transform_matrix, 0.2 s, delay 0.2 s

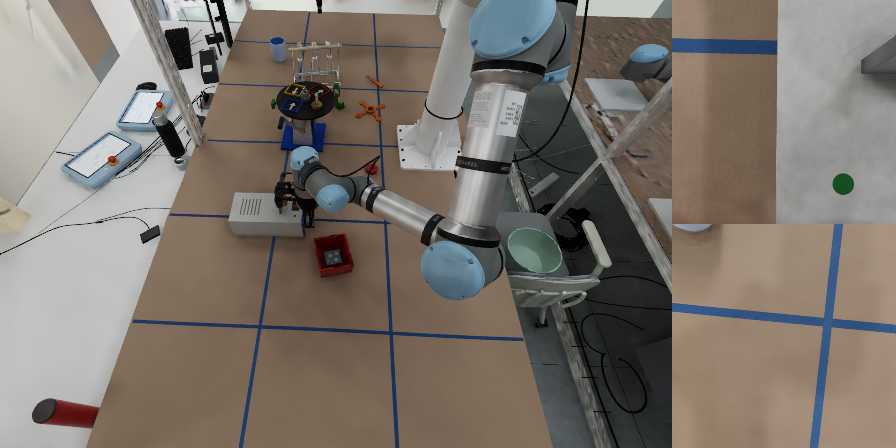R 506 -773 196, -4 2 -100, 10 -100 -3, 87. L 473 459 75, 0 0 -100, 1 -100 0, 9. Camera 377 1107 1048, 1 -55 -83, -100 -3 1
right matrix: 0.995 0.095 -0.042 0.506 0.096 -0.995 0.023 -0.773 -0.040 -0.027 -0.999 0.196; gripper: 0.087
left matrix: 1.000 0.010 0.003 0.473 0.010 -1.000 0.002 0.459 0.003 -0.002 -1.000 0.075; gripper: 0.009

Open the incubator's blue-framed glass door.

left matrix: 1.000 0.011 0.003 0.473 0.011 -1.000 0.001 0.459 0.003 -0.001 -1.000 0.077; gripper: 0.000
